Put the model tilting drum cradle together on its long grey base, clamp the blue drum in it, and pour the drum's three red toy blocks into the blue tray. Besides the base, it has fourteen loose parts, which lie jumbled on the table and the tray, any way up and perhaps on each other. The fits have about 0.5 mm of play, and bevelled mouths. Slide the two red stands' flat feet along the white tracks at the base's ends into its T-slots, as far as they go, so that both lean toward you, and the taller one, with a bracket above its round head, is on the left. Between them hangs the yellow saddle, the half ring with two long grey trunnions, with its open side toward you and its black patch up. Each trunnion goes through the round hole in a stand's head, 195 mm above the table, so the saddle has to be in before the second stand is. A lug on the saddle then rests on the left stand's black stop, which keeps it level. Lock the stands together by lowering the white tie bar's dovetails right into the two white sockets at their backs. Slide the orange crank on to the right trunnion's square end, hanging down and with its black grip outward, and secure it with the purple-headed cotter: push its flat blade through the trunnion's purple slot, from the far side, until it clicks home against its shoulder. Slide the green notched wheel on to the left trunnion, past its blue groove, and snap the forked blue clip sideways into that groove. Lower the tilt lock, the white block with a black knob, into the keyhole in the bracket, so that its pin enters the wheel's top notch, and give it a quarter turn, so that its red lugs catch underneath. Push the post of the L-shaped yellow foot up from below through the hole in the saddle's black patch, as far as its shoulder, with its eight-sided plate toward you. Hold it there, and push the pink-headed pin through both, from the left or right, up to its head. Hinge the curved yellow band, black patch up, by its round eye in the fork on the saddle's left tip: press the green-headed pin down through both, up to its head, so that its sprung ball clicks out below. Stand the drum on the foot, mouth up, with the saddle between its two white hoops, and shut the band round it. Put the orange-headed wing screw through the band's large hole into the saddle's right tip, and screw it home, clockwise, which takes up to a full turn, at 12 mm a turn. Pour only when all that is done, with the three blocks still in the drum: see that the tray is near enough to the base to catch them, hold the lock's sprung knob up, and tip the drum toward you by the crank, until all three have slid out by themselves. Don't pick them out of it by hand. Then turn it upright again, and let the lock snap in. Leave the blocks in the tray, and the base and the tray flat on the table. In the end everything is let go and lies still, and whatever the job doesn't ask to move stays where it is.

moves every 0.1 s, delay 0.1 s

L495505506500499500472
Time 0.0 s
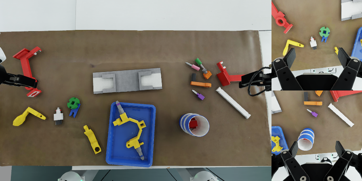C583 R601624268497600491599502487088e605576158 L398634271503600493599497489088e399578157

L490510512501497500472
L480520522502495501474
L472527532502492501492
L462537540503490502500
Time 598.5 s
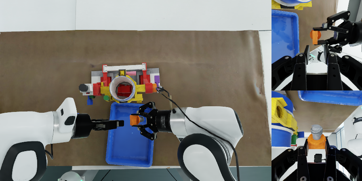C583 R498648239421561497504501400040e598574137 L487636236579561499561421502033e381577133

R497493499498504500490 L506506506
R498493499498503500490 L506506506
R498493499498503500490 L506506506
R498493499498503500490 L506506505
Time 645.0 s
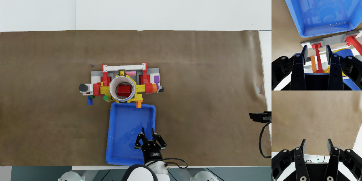C583 R616638244500600500600500509054e608574125 L515678224491578562402483507042e419578145

L522520478461498493500
L522521482466498494500
L520522484469498495500
L516524488475499497500
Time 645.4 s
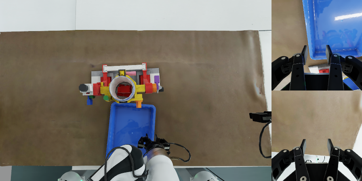C583 R616638244500600500600500509054e608574125 L520683216497597523401495510042e422579148

L512526490480499498500
L508525494487499499500
L505523496491499500500
L503518498495500500500
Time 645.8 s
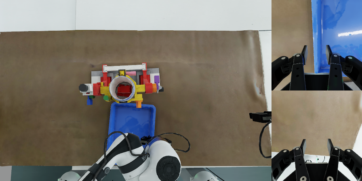C583 R616638244500600500600500509054e608574125 L523691213500600503400499509042e427582153

L502513499
L502508500
L502506501
L502504501
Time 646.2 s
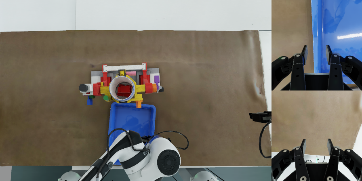C583 R616638244500600500600500509054e608574125 L523695212498600500400498510042e430583155

L502503501
L502502501
L502502501
L502501501
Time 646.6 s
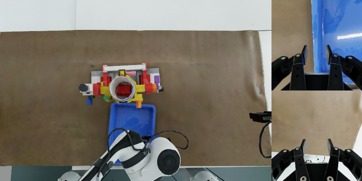C583 R616638244500600500600500509054e608574125 L524696212499600500400499510042e430583155

hold
hold
hold
hold
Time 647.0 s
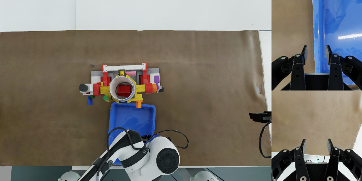C583 R616638244500600500600500509054e608574125 L524696213500600500400500509042e430583155

hold
L499504498500499500500
L498508498500498500500
L498508498
L498510499
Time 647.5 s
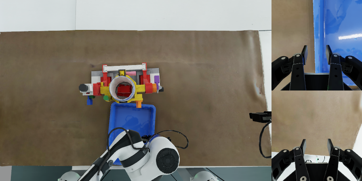C583 R616638244500600500600500509054e608574125 L524697213500600500400500509042e430584155

L498511499
L499509499
L499510499
L499511499
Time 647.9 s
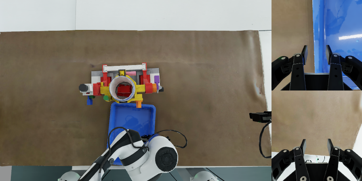C583 R616638244500600500600500509054e608574125 L524700212500600500400500509042e431584156

L499508499
L499509499
L499510499
L498508499
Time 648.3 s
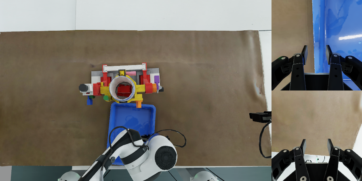C583 R616638244500600500600500509054e608574125 L524702212500600500400500509042e432585157

L498508499
L498508500
L499506500
L499505500
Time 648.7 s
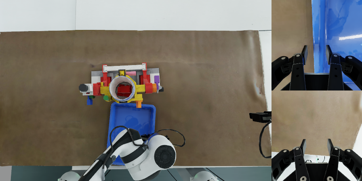C583 R616638244500600500600500509054e608574125 L524705212500600499400500509042e433585157

L499503499
L499502499
hold
hold
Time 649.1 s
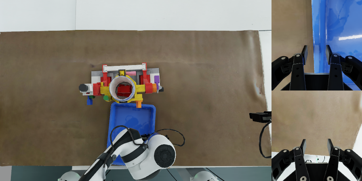C583 R616638244500600500600500509054e608574125 L524706212500600499400500509042e433586157

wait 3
L499500499500498501460
L499499500500499501460
L499499500500499501460
L499499500500500501478
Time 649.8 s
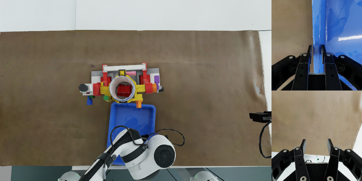C583 R616638244500600500600500509054e608574125 L524706212500600499400500508021e433586157

L499499500500500501481
L499499500500500501481
L499499500500500501481
hold
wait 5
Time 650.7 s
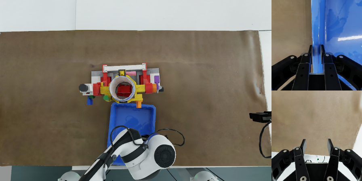C583 R616638244500600500600500509054e608574125 L524706212500600499400500508019e433586157

hold
hold
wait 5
L499499509501498500490
L498498518501496500490
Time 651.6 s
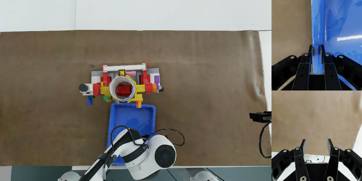C583 R616638244500600500600500509054e608574125 L524706212499600499400499508019e433586158

L496499528500494500490
L494500536500493500490
L494502539500493500490
L494504539499493500490
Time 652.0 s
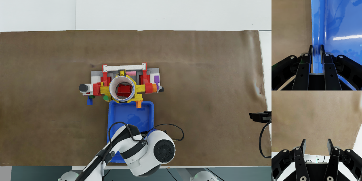C583 R616638244500600500600500509054e608574125 L522704219499600500400499502018e433586159

L496505534499494500490
L497505529499495500490
L499505522499496499490
L500504517499497499490
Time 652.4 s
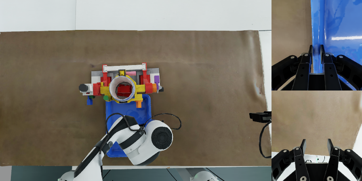C583 R616638244500600500600500509054e608574125 L520705228498600500400498496018e435588162

L500504513499497499490
L500503510
L500503507
L500503505
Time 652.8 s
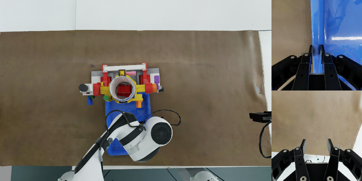C583 R616638244500600500600500509054e608574125 L520705231498600501400498494018e435589164

L500503504
L500503504
L500503503
L501503502
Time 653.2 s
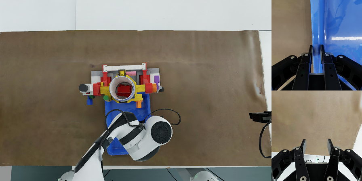C583 R616638244500600500600500509054e608574125 L520705232498600501400498494018e436589164

L501503501
L501502500
L501502499
hold
